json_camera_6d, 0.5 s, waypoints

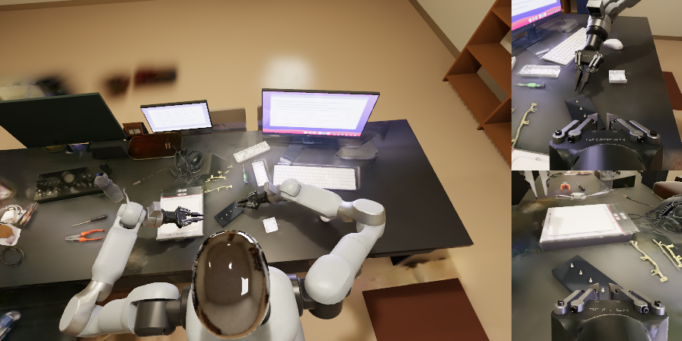R -83 167 1346, -81 27 52, 7 -83 55, 15. L -237 208 1214, 82 10 57, 27 81 -53, 15. Camera 1278, -2 -54 -84
{"right": {"position": [-0.083, 0.167, 1.346], "rotation": [-0.581, -0.481, -0.657, 0.072, -0.834, 0.547], "gripper": 0.015}, "left": {"position": [-0.237, 0.208, 1.214], "rotation": [0.513, -0.583, -0.630, 0.270, 0.806, -0.526], "gripper": 0.015}}

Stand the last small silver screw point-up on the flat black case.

{"right": {"position": [-0.006, 0.097, 1.289], "rotation": [-0.577, -0.478, -0.662, 0.072, -0.837, 0.542], "gripper": 0.016}, "left": {"position": [-0.238, 0.208, 1.214], "rotation": [0.517, -0.581, -0.629, 0.267, 0.807, -0.526], "gripper": 0.016}}
